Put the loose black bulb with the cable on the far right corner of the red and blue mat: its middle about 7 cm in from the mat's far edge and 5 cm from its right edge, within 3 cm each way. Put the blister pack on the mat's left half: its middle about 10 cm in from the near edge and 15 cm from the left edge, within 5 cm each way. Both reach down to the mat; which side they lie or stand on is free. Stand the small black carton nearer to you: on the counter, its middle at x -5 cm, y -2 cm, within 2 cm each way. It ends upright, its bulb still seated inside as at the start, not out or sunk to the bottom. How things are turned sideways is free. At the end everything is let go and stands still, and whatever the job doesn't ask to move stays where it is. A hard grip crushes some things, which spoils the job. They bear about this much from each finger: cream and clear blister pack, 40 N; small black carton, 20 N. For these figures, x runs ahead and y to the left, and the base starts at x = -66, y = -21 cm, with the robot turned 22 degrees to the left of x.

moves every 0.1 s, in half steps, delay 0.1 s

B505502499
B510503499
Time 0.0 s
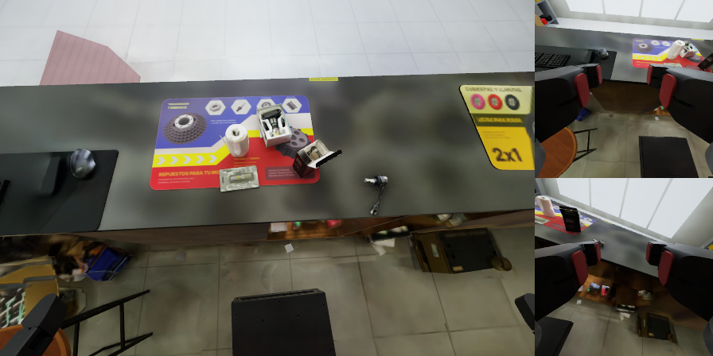C569 R649612232490540591594473522106e696625125 L398607227493560579600500509106e383594104 E500526

B514504499
B518505499
B519506499
B519506498
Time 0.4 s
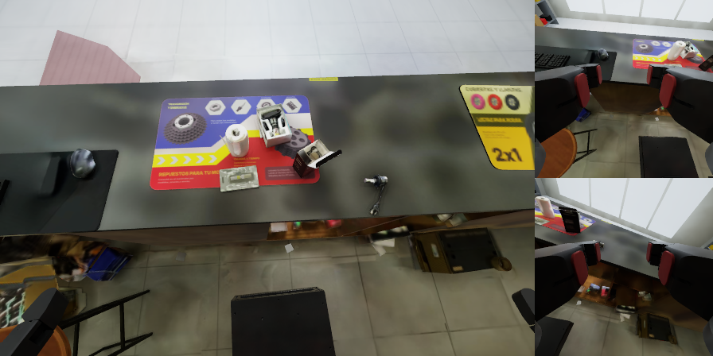C569 R649612235490540591594473522106e695625127 L397607230493560579600500509106e383594107 E500526

B520506498
B520506498
B520506498
B520507498
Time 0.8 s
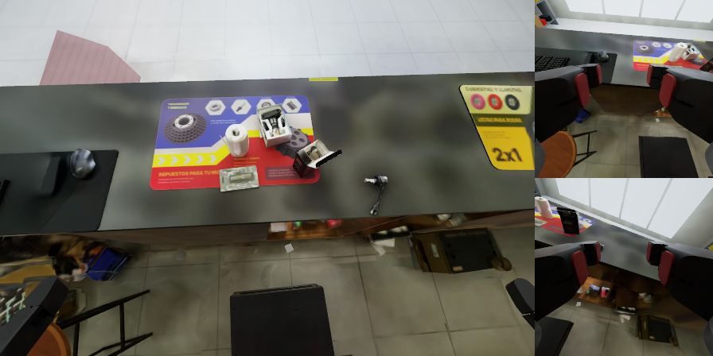C569 R647612239490540591594473522106e694625132 L395607235493560579600500509106e381594112 E500526

B519507499
B519507499
B519506498
B520506498
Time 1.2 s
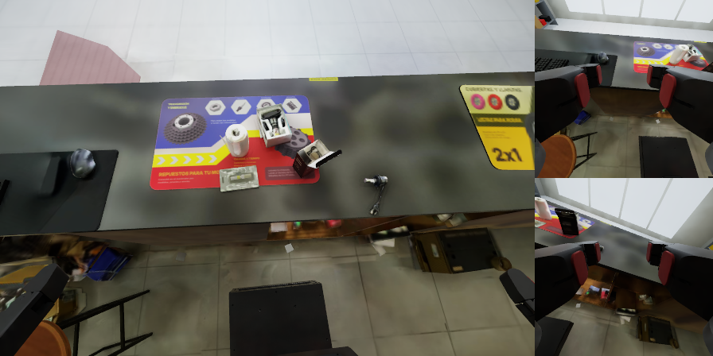C569 R645612243490540591594473522106e692625136 L394607240493560580600500509106e379594117 E500526

B520506498
B520506498
B520507498
B519507498
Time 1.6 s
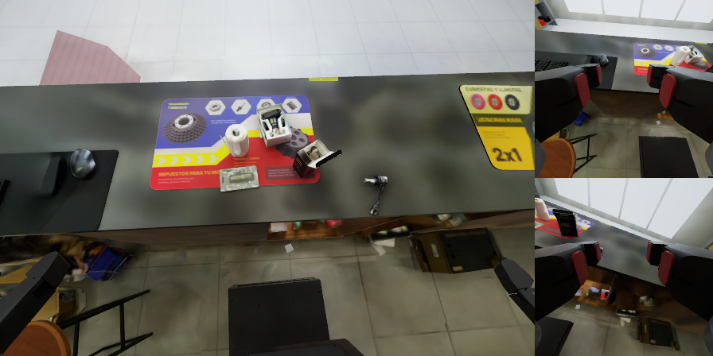C569 R644612248491540591594473522106e690625140 L392607245494560580600500508106e377594122 E500526

B519507498
B519507498
B520506499
B520506499
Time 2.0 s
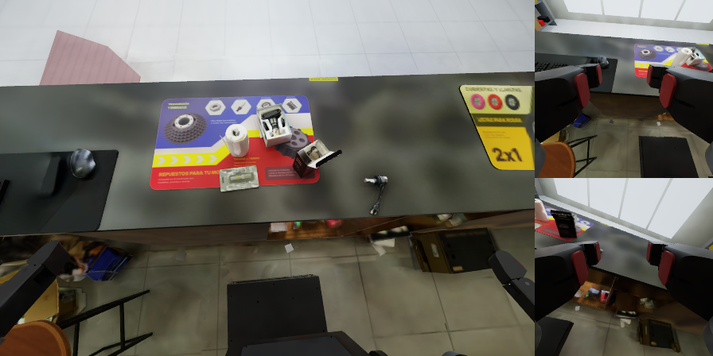C569 R643612252491540591594473521106e688625144 L391607250494560580600500508106e375594127 E500526

B520506498
B520506498
B519506498
B519507498
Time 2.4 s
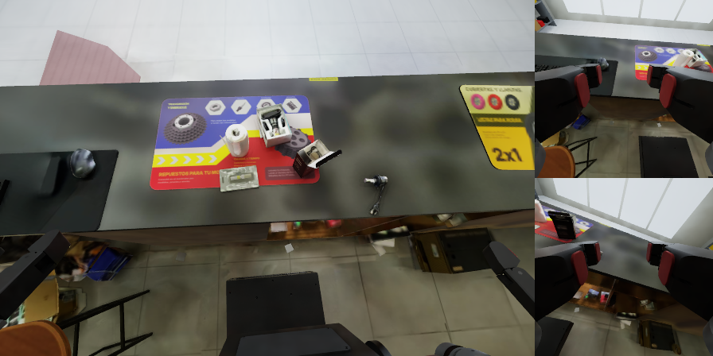C569 R641612257491540591594473521106e687625149 L389607255494560580600500508106e374594132 E500526

B519507498
B520507498
B520506498
B520506498
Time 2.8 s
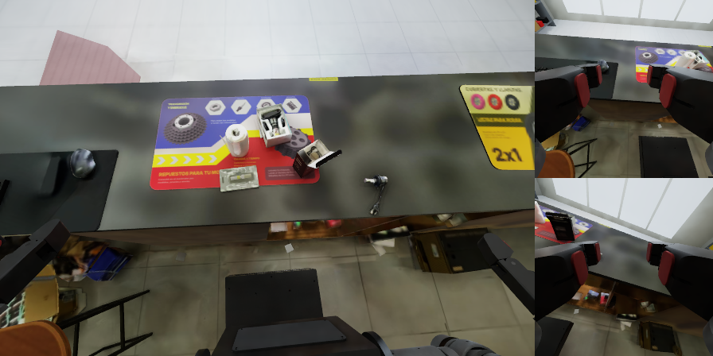C569 R640612261491540591594473521106e685625153 L388607260494560580600500507106e372594137 E500526

B520506499
B519506499
B519507498
B519507498
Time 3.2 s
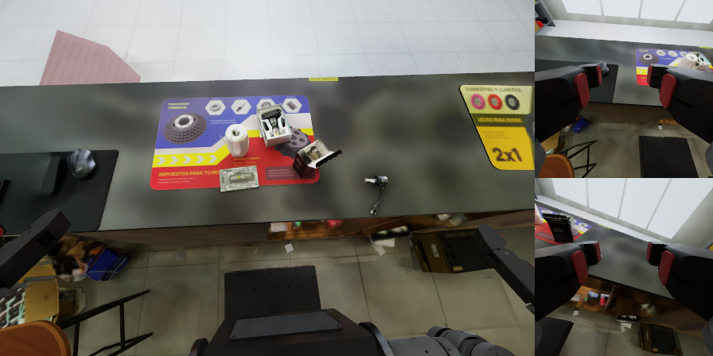C569 R638612265492540591594473521106e683625157 L387607265494560580600500507106e370594142 E500526

B520507498
B520506498
B520506498
B520506498
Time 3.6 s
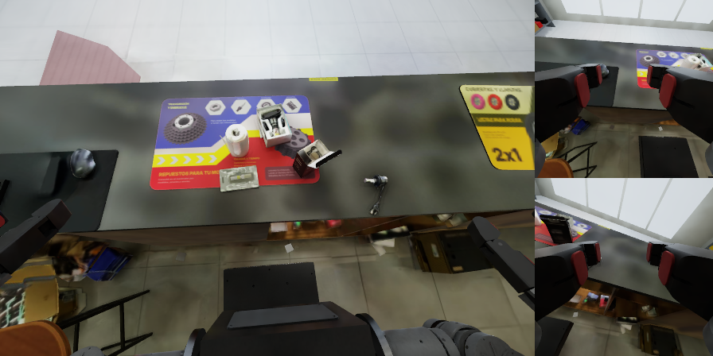C569 R637612270492540591594473520106e681625161 L385607270495560580600500507106e368594147 E500526

B520506498
B520507498
B519507499
B519507498
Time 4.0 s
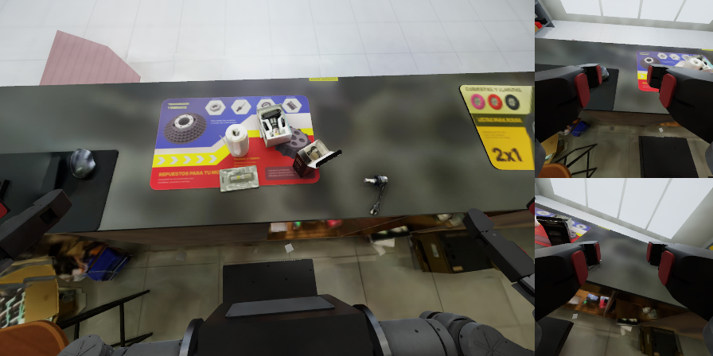C569 R636612274492540591594473520106e680625165 L384607275495560580600500506106e367594153 E500526

B519506498
B519506498
B520506498
B520506498
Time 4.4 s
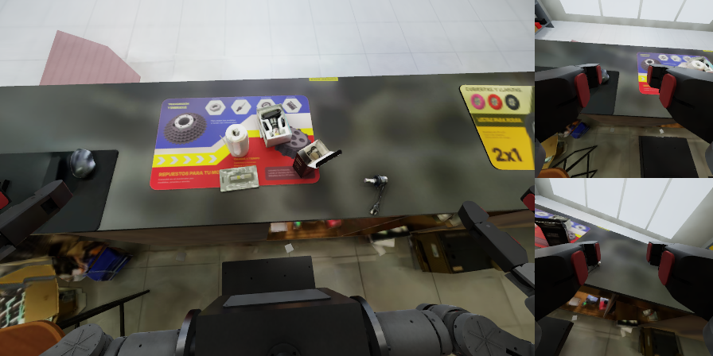C569 R634612278492540591594473520106e678625170 L382607280495560580600500506106e365594158 E500526

B520507499
B520507499
B520507498
B519507498
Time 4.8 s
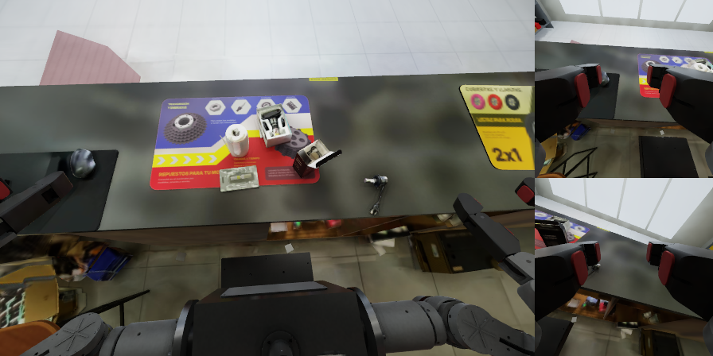C569 R633612283493540591594473519106e676625174 L381607285495560580600500506106e363594163 E500526

B519506498
B519506498
B519506498
B520506498
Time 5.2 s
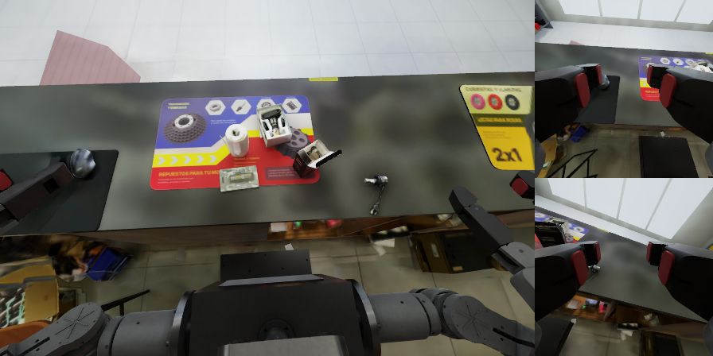C569 R631612287493540591594473519106e675625178 L380607290496560580600500506106e361594168 E500526

B520506498
B520507498
B520507499
B519507499
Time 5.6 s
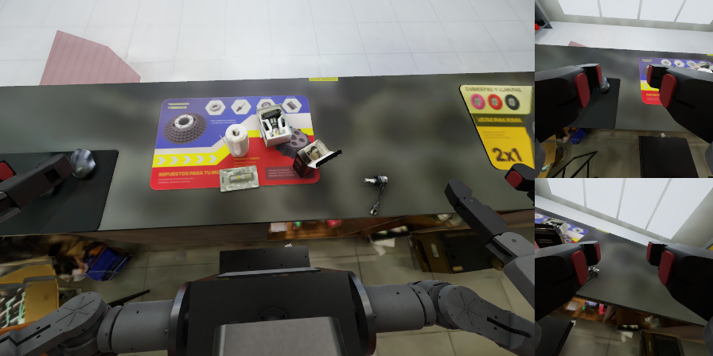C569 R630612291493540591594473519106e673625182 L378607295496560580600500505106e360594173 E500526

B519507498
B519506498
B520506498
B515505498
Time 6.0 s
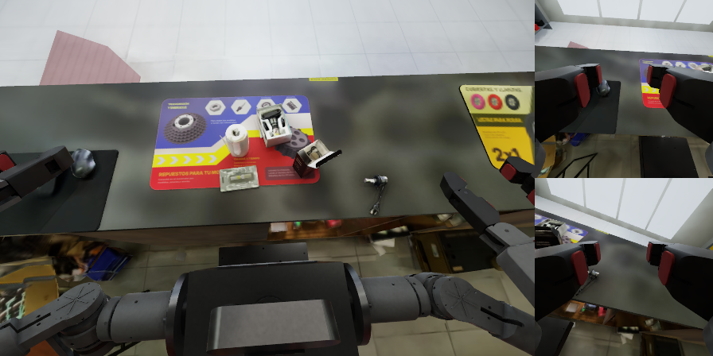C569 R629612296493540591594473519106e671625187 L377607300496560580600500505106e358594178 E500526

B510504499
B506503499
hold
hold
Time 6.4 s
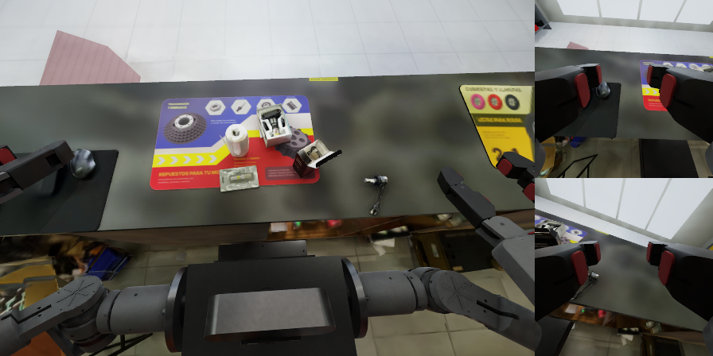C569 R628612298494540592594473519106e670625189 L376607303496560580600500505106e357594181 E500526

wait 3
R494510502496502502500
R488520501492504504500
R474538502482506505500
R462556506473508508500
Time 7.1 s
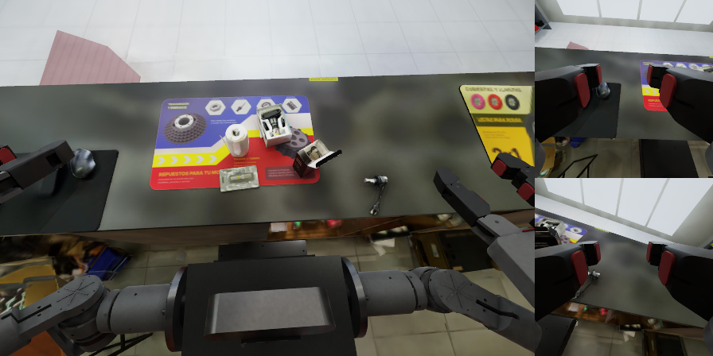C569 R626615299495544590595475518106e668622187 L376607304496560580600500505106e357594181 E500526

R450572507465510510500
R446582507461512512500
R444584507459514512500
R444584507459514512500
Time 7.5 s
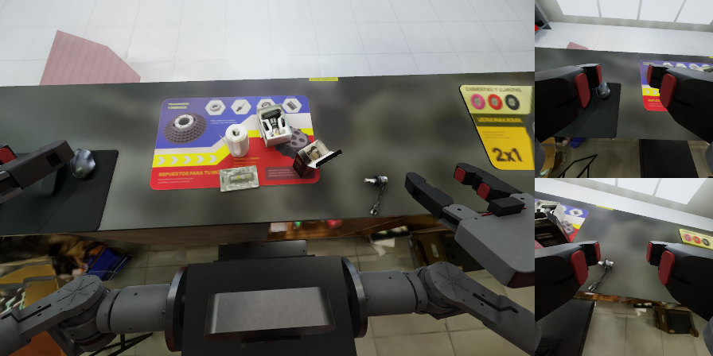C569 R616630300497565576598487515106e656605184 L376607304496560580600500505106e357594181 E500526

R446580507461512512500e453408545
R450576507463512512500e461418558
R460562504471510508500
R470546502480506505500
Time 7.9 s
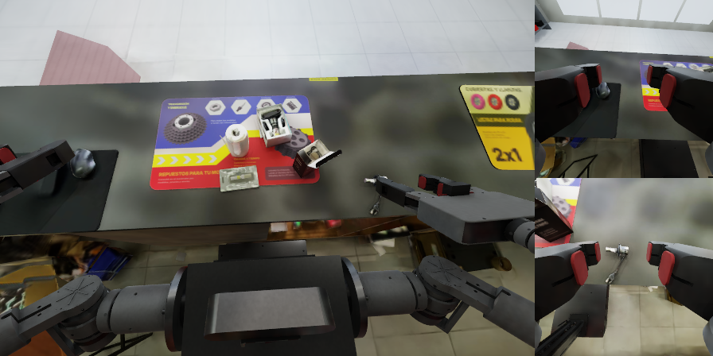C569 R605646301497583555600498508106e646587191 L376607304496560580600500505106e357594181 E500526

R484524503490502503500
R496506502
hold
hold
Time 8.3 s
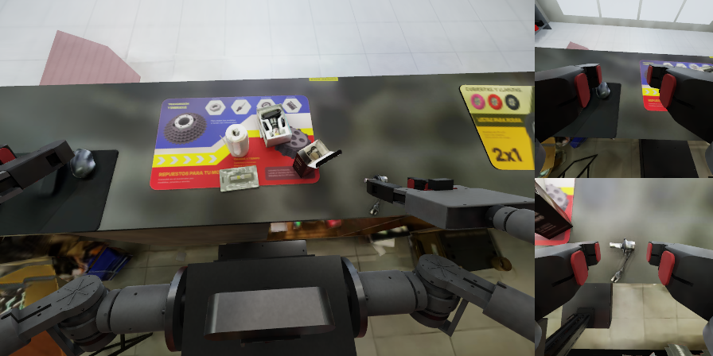C569 R601651302496587550600501506106e643581196 L376607304496560580600500505106e357594181 E500526

hold
R500506504
R500514508
R497528520
R496542528500498500500
R496548532500496500500e528498536
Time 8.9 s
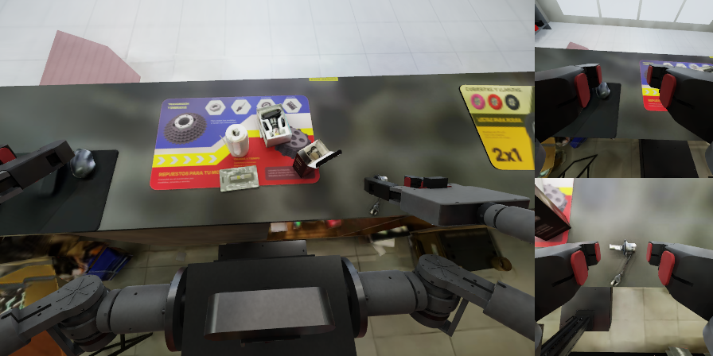C569 R601655305496586550600501506106e645582198 L376607304496560580600500505106e357594181 E500526

R496552536e566510576
R496544530500498500500
R497536522
R499526514
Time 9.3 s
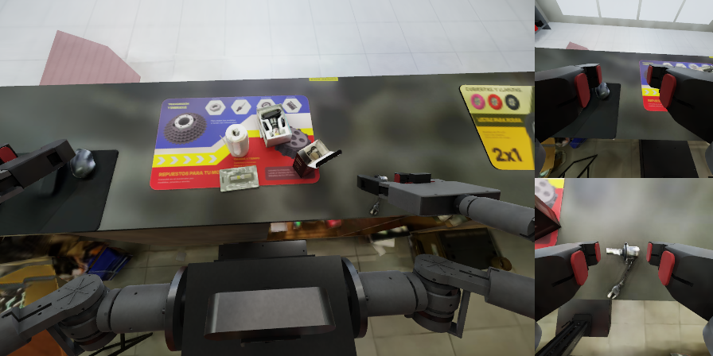C569 R600664311495586550600501507106e657584213 L376607304496560580600500505106e357594182 E500526

R500516508
R500506504500498500460
R500502500498498500460
R500500500500500500460
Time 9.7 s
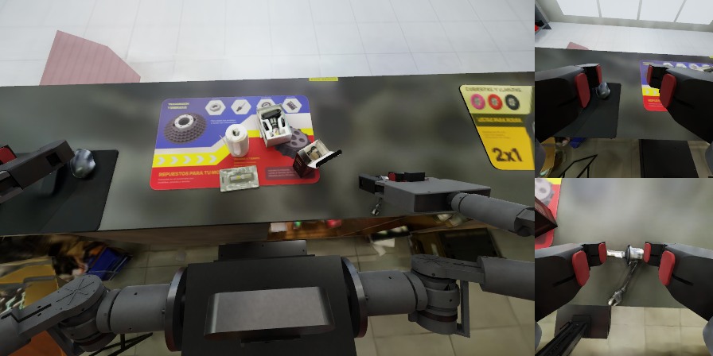C569 R600667313495587550600501508070e663588225 L376607304496560580600500505106e357594181 E500526

R500500500500500500460
R500500500500500500460
R500502500500500500460
R500500500500500500460
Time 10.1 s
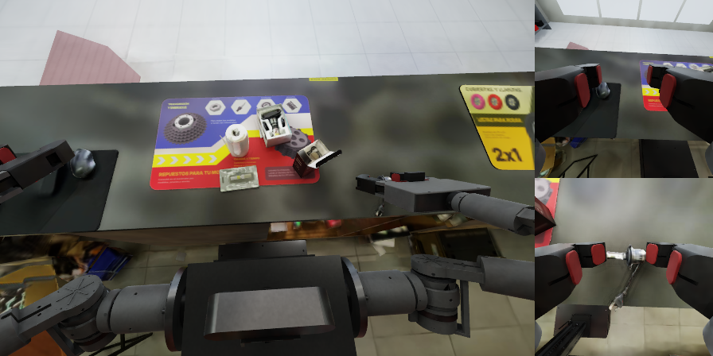C569 R600668313495587549600501509054e663588225 L376607304496560580600500505106e357594181 E500526

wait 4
R498490504
R498482506
R493474526
R487468545502500500490
R486472575504502500490e470470538
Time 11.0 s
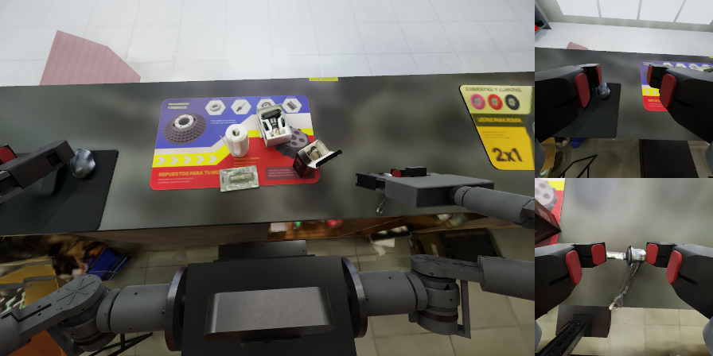C569 R599663317495587550600501508054e660585226 L376607304496560580600500505106e357594182 E500526

R485480595504504500490e465468552
R482488611506504500490
R482492621506504500490
R482494619506504500490
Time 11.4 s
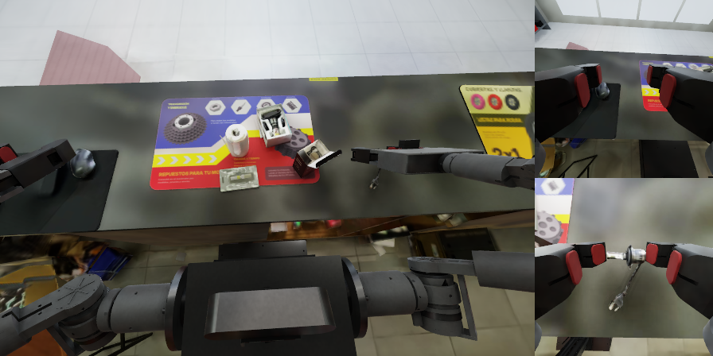C569 R595659337496584553600501506054e652578236 L377607304497560580600500504106e357594182 E500526

R482496619506504498490
R482496619506504498490
R484494619506504500490
R482496617504502500490
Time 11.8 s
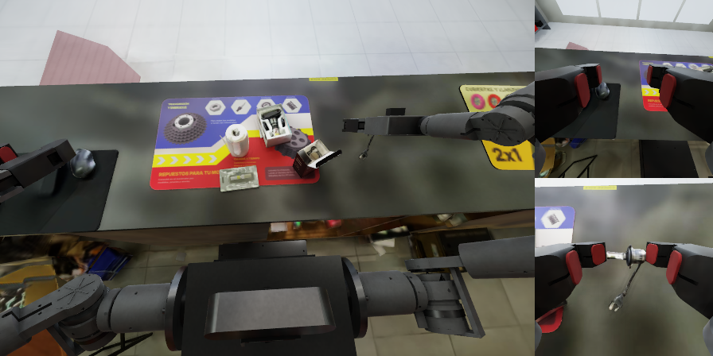C569 R592657363498582558600501503054e641574250 L377607304497560580600500504106e357594182 E500526

R480496621506504500490
R464500604506504500490
R451502590
R426504566502502500490
